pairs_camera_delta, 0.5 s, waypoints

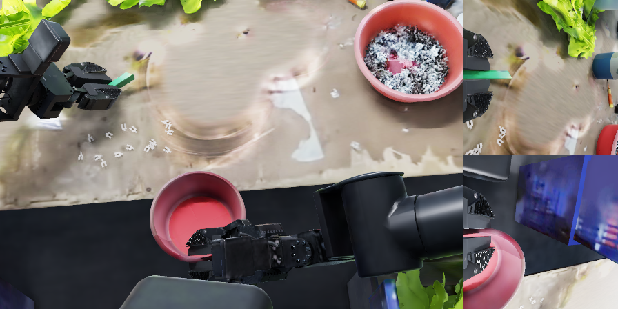R -54 158 1067, -71 16 69, -9 -99 13, 10. L -214 -120 1205, 59 -12 80, 59 74 -32, 12. Camera 1115, 0 -38 -93

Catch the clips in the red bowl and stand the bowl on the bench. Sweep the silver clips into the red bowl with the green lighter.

R: position x=-57 y=+43 z=+23 rotation rx=-0.2 ry=-2.1 rz=-5.6 grip=-10 | L: position x=-10 y=+13 z=-4 rotation rx=-0.4 ry=+4.3 rz=+10.9 grip=-5
